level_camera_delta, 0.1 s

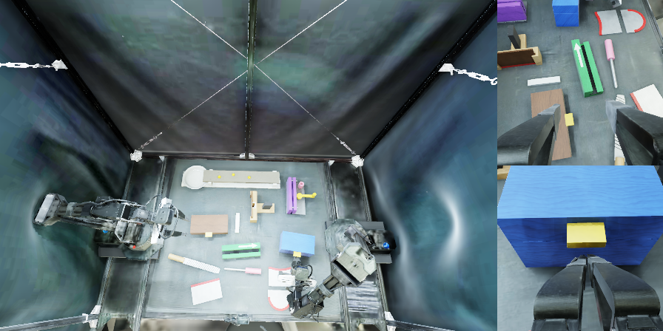R 226 1177 129, 14 44 89, 99 0 -15, 0. L -210 926 211, 78 62 -7, -9 0 -100, 40. Camera 1239, 1 90 44, 100 -2 0

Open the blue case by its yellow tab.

R499497502498501500500 L504512500501500505501
